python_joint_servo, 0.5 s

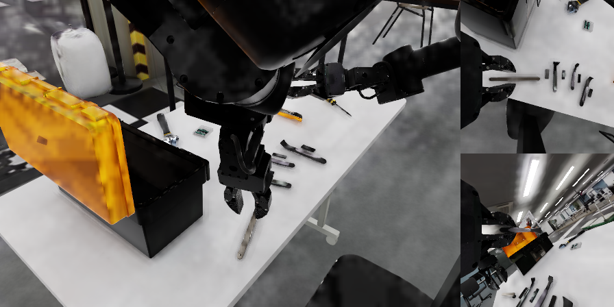R joints 13 -24 20 -86 -131 42 11, 353 -23 206, 63 77 3, -43 39 -82, 15. L joints -36 71 -83 -121 31 44 -12, 248 244 63, 9 -27 -96, -95 -32 0, 31. Camera -36 663 544, 51 -65 -57, -79 -62 0
right.servo_j([0.221, -0.424, 0.349, -1.506, -2.284, 0.732, 0.193])
right.gripper.move(0.015)
left.servo_j([-0.624, 1.238, -1.442, -2.114, 0.547, 0.760, -0.203])
left.gripper.move(0.031)

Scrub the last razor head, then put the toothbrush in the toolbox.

right.gripper.move(0.000)
left.servo_j([-0.606, 1.263, -1.449, -2.107, 0.540, 0.720, -0.198])
left.gripper.move(0.026)
